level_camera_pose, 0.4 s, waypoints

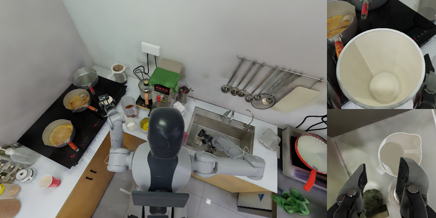R 392 1317 460, -40 80 45, 66 -9 75, 40. L -417 983 636, -51 29 81, 85 9 51, 94. Camera 1314, 2 86 50, 100 -3 0
R598829365460580545566491575040 L396746409449529581585509551094

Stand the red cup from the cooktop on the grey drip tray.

R598829365460580545566491575041 L435740421489529595599508508092
